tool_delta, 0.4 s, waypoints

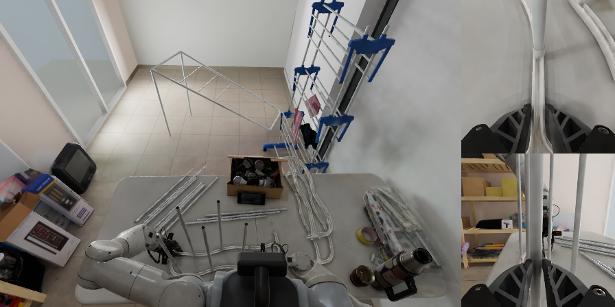R 69 1051 312, -100 1 7, 7 0 100, 12. L -253 1183 382, 53 84 -3, -6 0 -100, 14. Camera 1196, 1 74 68, 100 -1 0

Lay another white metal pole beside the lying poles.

R520500500500501500488 L500500500499500500486
